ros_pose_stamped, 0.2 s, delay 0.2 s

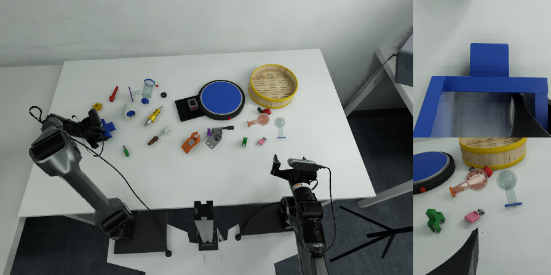R 167 -314 111, 90 -7 -43, -13 -99 -10, 100. L 361 420 19, 20 -43 -88, -91 -42 0, 13. Camera -144 -4 924, 46 -1 -89, -6 -100 -1
right_pose: {position: {x: 0.1671, y: -0.3138, z: 0.1115}, orientation: {x: -0.842, y: 0.079, z: -0.534, w: 0.006}}
right_gripper: {position: 0.0998}
left_pose: {position: {x: 0.3606, y: 0.4202, z: 0.0187}, orientation: {x: 0.818, y: -0.521, z: 0.206, w: 0.134}}
left_gripper: {position: 0.0134}

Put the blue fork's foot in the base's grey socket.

left_pose: {position: {x: 0.3598, y: 0.4194, z: 0.0353}, orientation: {x: 0.818, y: -0.521, z: 0.206, w: 0.134}}
left_gripper: {position: 0.0000}
